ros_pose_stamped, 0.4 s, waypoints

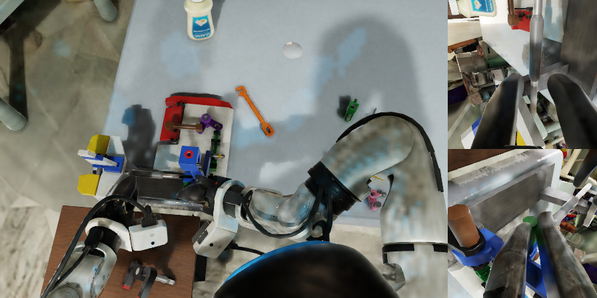R 266 42 76, 52 57 -63, 30 58 76, 11. L 304 135 86, 77 -43 -48, -43 22 -88, 19. Camera 111 33 661, 33 -11 -94, -32 -95 0
right_pose: {position: {x: 0.2657, y: 0.0416, z: 0.0758}, orientation: {x: 0.254, y: 0.867, z: 0.384, w: 0.188}}
right_gripper: {position: 0.0114}
left_pose: {position: {x: 0.3040, y: 0.1348, z: 0.0859}, orientation: {x: -0.441, y: 0.739, z: -0.440, w: 0.255}}
left_gripper: {position: 0.0193}

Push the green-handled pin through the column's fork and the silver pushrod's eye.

right_pose: {position: {x: 0.2669, y: 0.0396, z: 0.0768}, orientation: {x: 0.255, y: 0.867, z: 0.383, w: 0.190}}
right_gripper: {position: 0.0000}
left_pose: {position: {x: 0.2923, y: 0.1397, z: 0.0917}, orientation: {x: -0.444, y: 0.738, z: -0.442, w: 0.251}}
left_gripper: {position: 0.0197}
